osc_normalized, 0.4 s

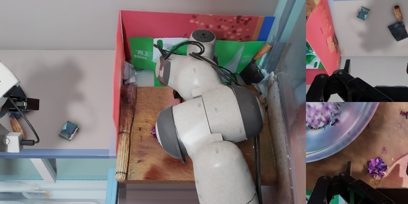R 650 -168 50, -3 1 -100, -23 97 2, 87. L 351 302 449, 50 -2 -86, 1 100 -2, 88. Camera -130 -59 1227, 54 3 -84, 5 -100 0

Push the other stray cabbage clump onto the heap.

[-0.002, 0.004, 0.001, -0.010, -0.005, 0.003, -1.00, 0.000, 0.000, 0.000, 0.000, 0.000, 0.000, -1.00]
